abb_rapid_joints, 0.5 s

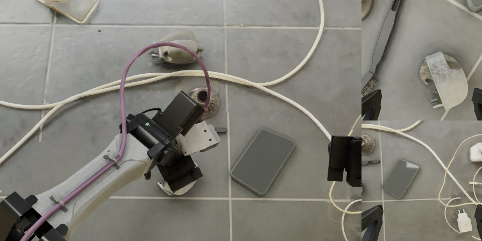R joints -13 74 91 -80 -6 -12, 269 -296 312, 46 -1 -89, 0 -100 1, 90. L joints -37 107 76 -47 6 21, 296 -2 87, 10 -21 -97, -87 -50 2, 89. Camera 99 -16 949, 31 1 -95, 5 -100 0
T_ROB_R: MoveAbsJ [-13.1,73.6,90.9,-80.0,-5.6,-12.0], vmax, fine, tool0;
T_ROB_R: g_MoveTo 89.6;
T_ROB_L: MoveAbsJ [-37.5,106.8,76.1,-47.3,6.3,21.4], vmax, fine, tool0;
T_ROB_L: g_MoveTo 88.6;

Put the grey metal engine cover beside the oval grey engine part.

T_ROB_L: MoveAbsJ [-46.4,98.0,66.0,-44.7,-1.5,-5.7], vmax, fine, tool0;
T_ROB_L: g_MoveTo 89.6;
